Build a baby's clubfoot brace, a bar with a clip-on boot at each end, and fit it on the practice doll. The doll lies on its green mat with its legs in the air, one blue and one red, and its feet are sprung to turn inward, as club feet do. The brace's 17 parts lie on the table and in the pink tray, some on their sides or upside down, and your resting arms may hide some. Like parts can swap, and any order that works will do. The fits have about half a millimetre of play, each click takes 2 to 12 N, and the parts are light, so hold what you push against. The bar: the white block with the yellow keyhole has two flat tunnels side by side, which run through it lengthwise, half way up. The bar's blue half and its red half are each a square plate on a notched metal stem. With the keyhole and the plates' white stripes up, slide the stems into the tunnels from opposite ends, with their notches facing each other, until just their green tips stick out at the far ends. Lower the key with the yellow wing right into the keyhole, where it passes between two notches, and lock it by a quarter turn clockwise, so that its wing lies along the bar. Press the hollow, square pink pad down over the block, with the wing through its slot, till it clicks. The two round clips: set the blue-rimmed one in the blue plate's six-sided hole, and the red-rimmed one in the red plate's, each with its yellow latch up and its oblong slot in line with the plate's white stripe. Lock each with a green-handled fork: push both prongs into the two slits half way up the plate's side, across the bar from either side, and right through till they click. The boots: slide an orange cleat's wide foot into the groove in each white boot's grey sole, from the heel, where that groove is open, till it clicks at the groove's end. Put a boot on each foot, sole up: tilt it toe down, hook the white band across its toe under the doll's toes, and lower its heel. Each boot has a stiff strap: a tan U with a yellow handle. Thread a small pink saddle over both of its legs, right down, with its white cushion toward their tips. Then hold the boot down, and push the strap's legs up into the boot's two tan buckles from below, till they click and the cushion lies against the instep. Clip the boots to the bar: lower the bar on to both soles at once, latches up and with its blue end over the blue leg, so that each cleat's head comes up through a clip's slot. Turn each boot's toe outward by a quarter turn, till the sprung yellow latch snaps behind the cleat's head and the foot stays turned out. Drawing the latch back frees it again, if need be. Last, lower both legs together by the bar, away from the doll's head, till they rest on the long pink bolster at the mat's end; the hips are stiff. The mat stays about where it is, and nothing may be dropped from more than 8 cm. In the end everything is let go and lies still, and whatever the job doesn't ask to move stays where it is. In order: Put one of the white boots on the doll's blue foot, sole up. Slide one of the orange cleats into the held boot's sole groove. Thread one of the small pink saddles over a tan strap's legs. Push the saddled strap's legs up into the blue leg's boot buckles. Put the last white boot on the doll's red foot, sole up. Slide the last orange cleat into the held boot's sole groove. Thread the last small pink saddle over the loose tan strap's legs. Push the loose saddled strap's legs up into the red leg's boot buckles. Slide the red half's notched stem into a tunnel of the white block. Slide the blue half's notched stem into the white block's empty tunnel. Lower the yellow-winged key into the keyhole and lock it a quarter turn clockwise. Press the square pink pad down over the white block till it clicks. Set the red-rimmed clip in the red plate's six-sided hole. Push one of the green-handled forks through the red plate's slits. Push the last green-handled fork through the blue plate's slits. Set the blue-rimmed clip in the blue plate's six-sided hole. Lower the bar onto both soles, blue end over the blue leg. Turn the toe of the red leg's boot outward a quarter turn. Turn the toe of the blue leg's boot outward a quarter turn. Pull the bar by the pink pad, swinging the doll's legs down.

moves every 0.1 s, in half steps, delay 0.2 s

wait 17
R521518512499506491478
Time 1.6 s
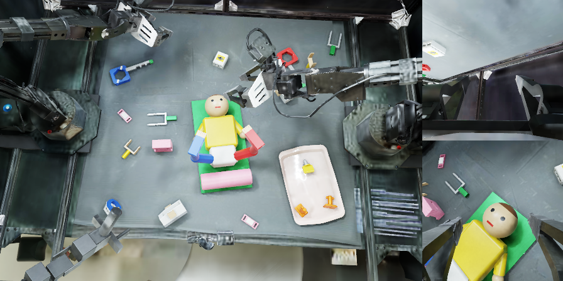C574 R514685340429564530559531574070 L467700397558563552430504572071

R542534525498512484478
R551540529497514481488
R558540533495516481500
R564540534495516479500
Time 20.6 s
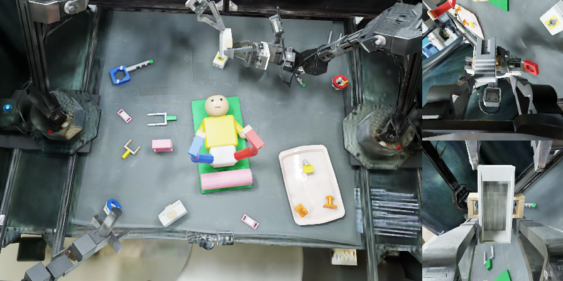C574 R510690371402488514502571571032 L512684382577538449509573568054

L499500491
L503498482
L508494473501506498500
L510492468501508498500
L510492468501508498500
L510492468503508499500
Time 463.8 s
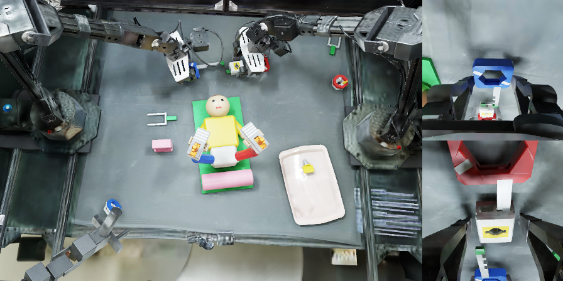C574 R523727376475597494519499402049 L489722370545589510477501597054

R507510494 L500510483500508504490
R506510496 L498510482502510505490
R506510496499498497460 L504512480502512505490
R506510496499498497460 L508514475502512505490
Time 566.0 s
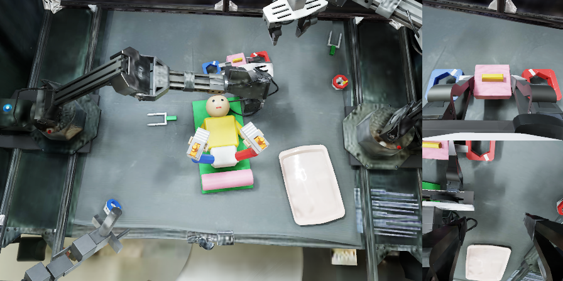C574 R551680371503600495593499537061 L522716375480570569597505523053

R569530484501468487500 L480442518501532498490
R554528489500476489500 L486452514501526498490
R558528488500474489500 L485466516501526498490
R566534485499470487500 L483478517500532500490
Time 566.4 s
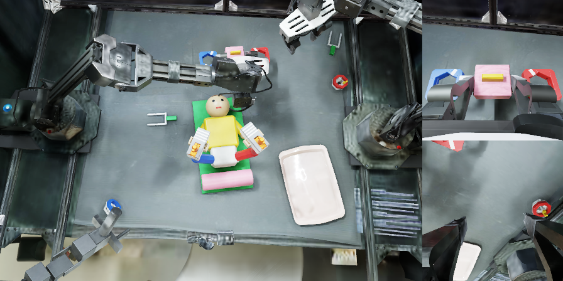C574 R562683368509600498584493553061 L520707376491570571600504508053

R552528488498476489500 L487482516500526500490
R554528487498476489500 L486484518501526498490
R564536484494470487500 L483488517500532500490
R551528485495476490500 L488488515500526500490
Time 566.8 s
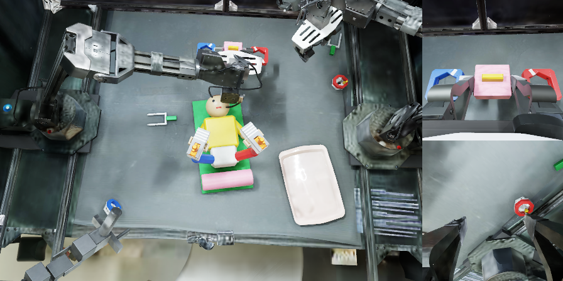C574 R571688366516599500574488566061 L518704377504571571600504491053

R552530488494476487500 L487494516500528500490
R560538485491468484500 L483504515502534501490
R566548485488464480500 L482508514502540501490
R565550487486464480500 L483508517500540500490
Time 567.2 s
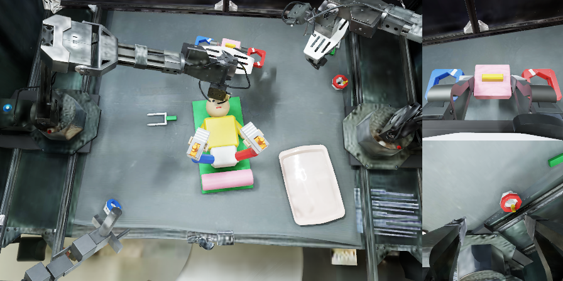C574 R580692364522598501560486578061 L516703378516571568596504473053

R557554490483466478500 L483510515504540501490
R552556493481466478500 L488510515506540500490
R545560496478468474500 L490514509507542498490
R540562496476470473500 L491518507506542500490
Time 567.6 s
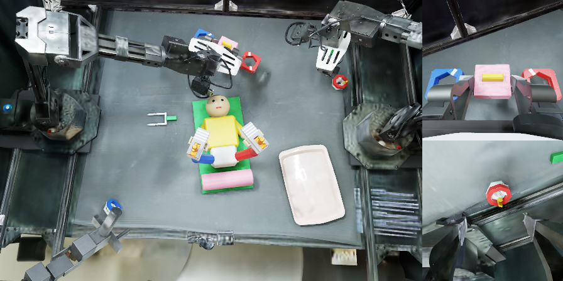C574 R590700362532595500540487591061 L514704380533570563587504450053

R540564496474470473500 L488520508506542502490
R540562496472472474500 L489520506504542501490
R532542495479482481500 L487522506501542503490
R519524495489492489500 L488526504500544504490
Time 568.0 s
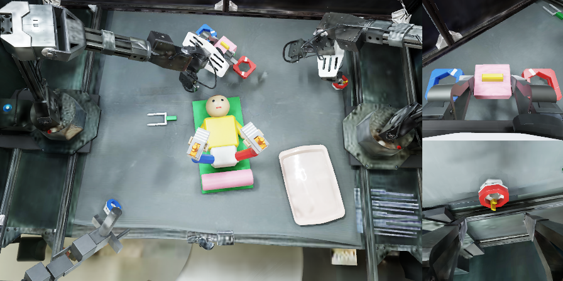C574 R596709362545589496519495598061 L513706381549568555571505430053

R513512494494498493500 L485528505499542504490
R512510492496498494500 L485528505497542503490
R512510492496498494500 L485532505494542504490
R512508492496500494500 L486532503494542504490
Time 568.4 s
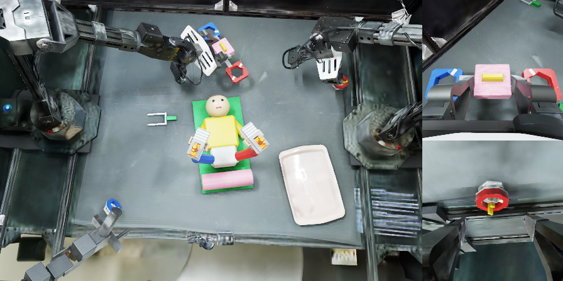C574 R598712363549587494514498599061 L512709381561568540550505414053

R510508491495500496500 L487534501493542506490
R509506493495500496500 L485542500492542510490
R510508491495500496500 L487550499490532509490
R510508491496500494500 L490546505493522506490
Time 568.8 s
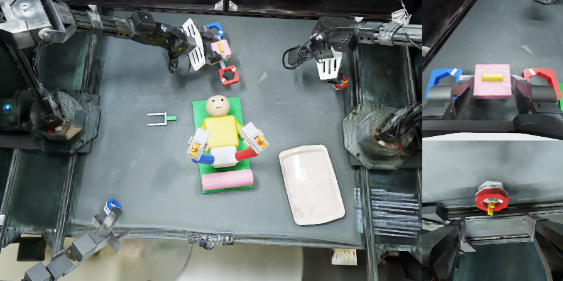C574 R598712363549587495514498599061 L510712381569569521525504403053

R510508491496500494500 L494538504494514504490
R510508491496498494500 L499532504495506502490
R507508492495498496500 L500530504
R509508493495500496500 L500530506
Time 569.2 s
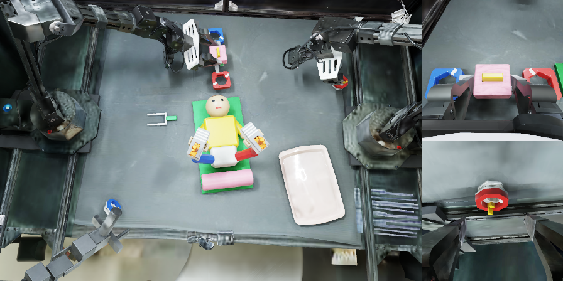C574 R598712363549587494514498599061 L508717381569572509511502401053

R510508491495500496500 L498528506
R510508491496500494500 L498528506
R510508491496498494500 L495530507
R509506493496498494500 L495530507496496500490
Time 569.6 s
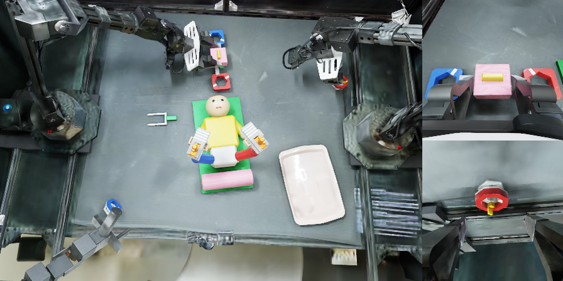C574 R598712363549587494514498599061 L509720380569572508510502400053

R507508492495500496500 L495524507496496500490
R507508492495500496500 L494522504495496502490
R507508492495498496500 L493520502495496502490
R509508493496498494500 L492518503497496503490
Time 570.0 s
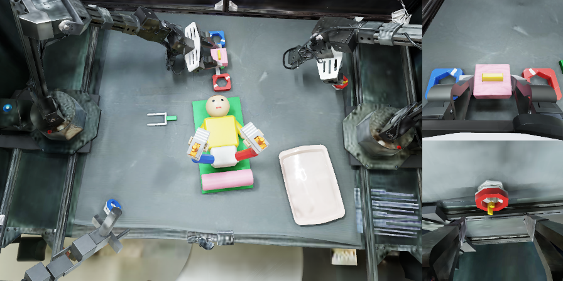C574 R598712363549587494514498599061 L509721381570571508510502401053

R510508491496500494500 L493520502496496505490
R507508492495500496500 L491520501497498503490
R509508493496500494500 L494518500
R509508493496498494500 L494516498
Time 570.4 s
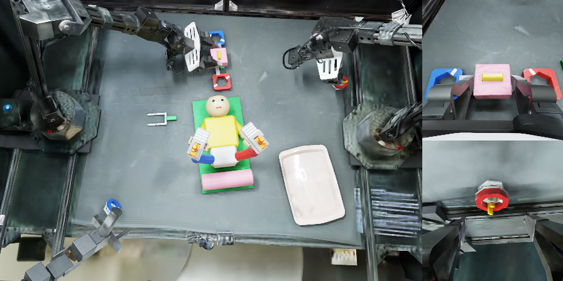C574 R598712363549587494514499599061 L509721381569571509511502401053

R507508492495500496500 L492518499495498502490
R507508492495500496500 L493520497494498504490
R507508492495500496500 L492518499495498502490
R509508493496498494500 L493520502495498502490
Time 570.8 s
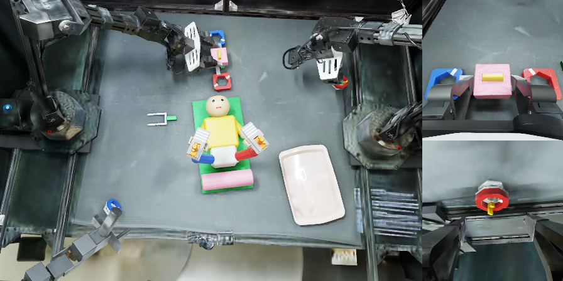C574 R598712363549587494514499599061 L509721381570571509511502401053

R509508493496498494500 L494518500495498502490
R509508493495500496500 L491520501494498504490
R507508492495500496500 L493518502
R510508491496500494500 L495516502
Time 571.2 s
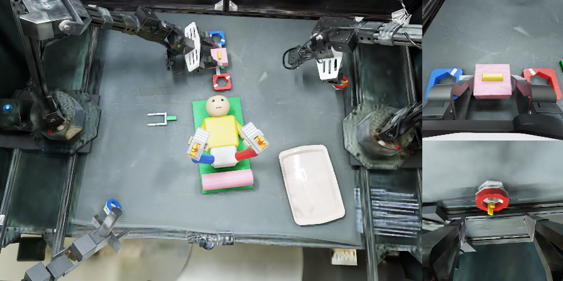C574 R598712363549587494514499599061 L509721381570571508510502401053

R507508492495500496500 L495516502
R509508493496500494500 L494516504
R509508493496498494500 L495516502
R509508493496500494500 L494516504
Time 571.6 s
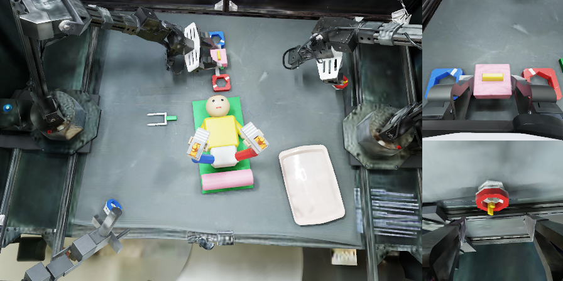C574 R598712363549587494514499599061 L509722381569572508510502400053

R507506492 L496514505
R507508492495500496500 L494516504
R509508493 L495516502
R509506493 L494516504
R507508492496498494500 L494516504
R508508495 L496514500497498501519
R507506494 L495512496495498502519
R507506494497500497500 L497512497495500502516
R507506492 L496512499
R511516494 L498510499
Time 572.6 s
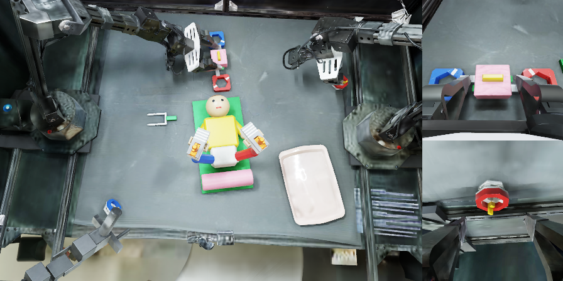C574 R598713363549587494514499599061 L509722381569572508510501400069

R516524493497496497500 L499508502
R521528491497496497500 L481482503496492499500
R523528490498498495500 L463460503493486497500
R521526491496498494500 L458456503493486497500
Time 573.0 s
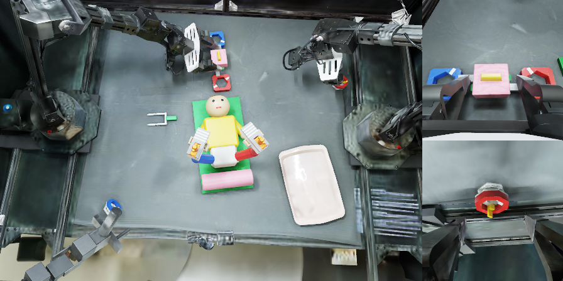C574 R598714363548587495513498599061 L509721380569572507509501400070

R521524491496500494500 L469468507488478498500
R523526492496500494500 L481480510483468495500
R523526490496500494500 L494488510481462495500
R521526489496500494500 L501494509479460494500
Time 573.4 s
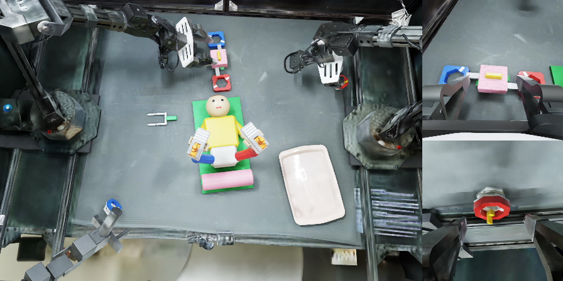C574 R600717363548587496512498599061 L504713381570570511519496402070

R521526489496500494500 L506500502477462493500
R524528488496500494500 L504502501477464493500
R519520490495500496500 L503502503478462491500
R517514489496502494500 L501504503475462492500
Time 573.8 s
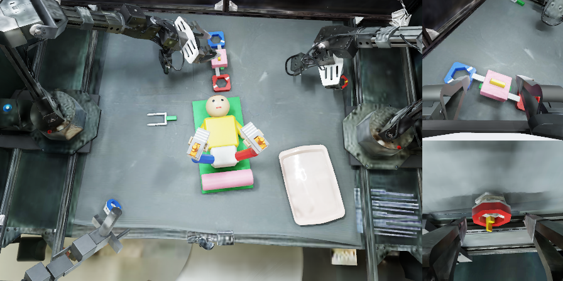C574 R602720363549587496511498599061 L505709383570568520541485410070

R514510491496500494500 L498504499475462492500
R513508488496500494500 L497504501475462492500
R513508490496500494500 L496506499475462492500
R513508488496500494500 L494508498475462492500
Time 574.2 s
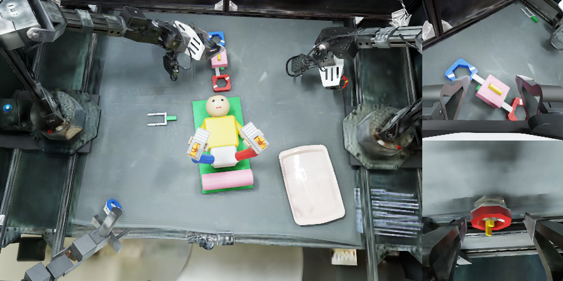C574 R602722363548587496512498599061 L506707385569567528559471424070

R511508489495500496500 L493508497475462492500
R513508490495500496500 L491510496473462492500
R513506490496500494500 L490510494473462492500
R513508490496500494500 L488512493472464494500
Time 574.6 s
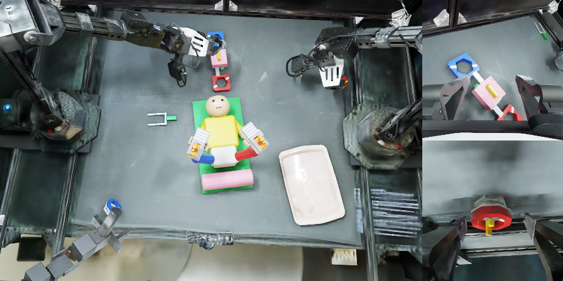C574 R603722363548587496512498599061 L506706385565567535572459444070

R511506489496500494500 L487516489472464494500
R510508491495500496500 L487514489472462494500
R511508489495500496500 L484518485474462494500
R510508491495500496500 L487514484474464494500
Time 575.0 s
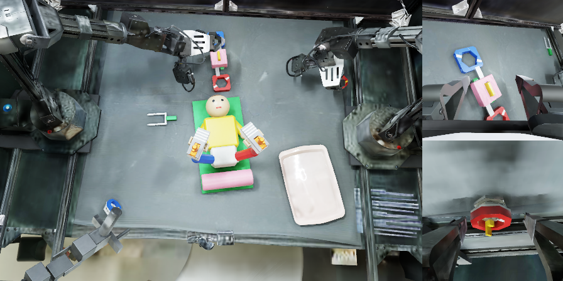C574 R603722363548587496512498599061 L504706385561569539579449468070

R511506489496500494500 L485516483474464494500
R513508488496500494500 L483516483472462494500
R513506490496500494500 L481518478472462495500
R511508489496500494500 L482520476472464495500
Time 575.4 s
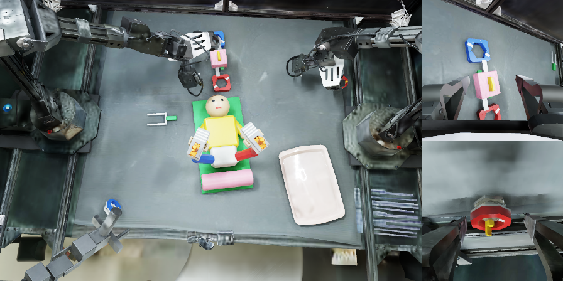C574 R603722363548587496512498599061 L501707382554573542582443494070

R511506489495500496500 L482520474472462495500
R510508491495500496500 L480520473474462496500
R511506489496500494500 L480520469474464496500
R511506489496500494500 L481518467474464496500
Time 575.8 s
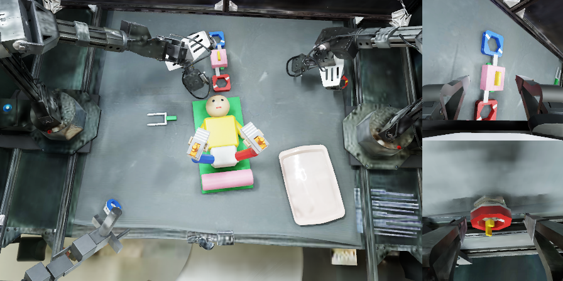C574 R603722363548587496512498599061 L498709379547577542578441521070

R511508489495500496500 L480520464473462498500
R510508491495500496500 L479520462472462500500
R511508489496500494500 L480518458472462500500
R511506489496500494500 L480518458473464498500
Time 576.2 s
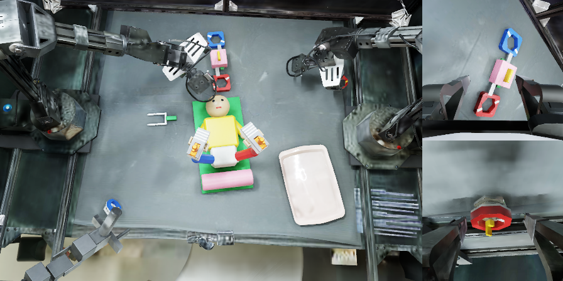C574 R603722363548587496512498599061 L494711374539583540570445546070

R511506489495500496500 L480516458475466499500
R511506489495500496500 L481518460478470500500
R510508491496500494500 L483516466481474503500
R510508491496500494500 L486516471484480502500
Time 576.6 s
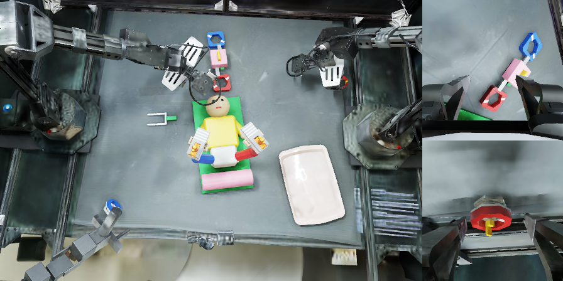C574 R603722363548587496512498599061 L490713367532588535557452567070

R510508491496500494500 L491510475487484501500
R510506491495500496500 L493510480489486500500
R510506491495500496500 L495510481491488501500
R510506491 L495512481490486503500
